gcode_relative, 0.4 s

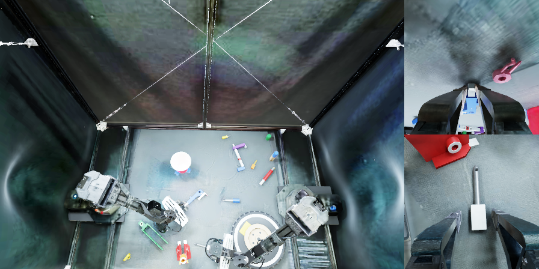R -204 -36 16, 16 67 -73, 97 -23 0, 39. L -10 90 13, 35 -37 -86, 72 70 0, 9. Camera -213 27 1238, 44 -1 -90, 1 -100 2

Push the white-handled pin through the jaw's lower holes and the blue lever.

T1 G91 G1 X-0.6 Y0.0 Z0.4 A0.5 B0.1 C0.2 S0.0
T2 G91 G1 X0.0 Y0.0 Z0.0 A0.0 B0.0 C0.0 S0.0
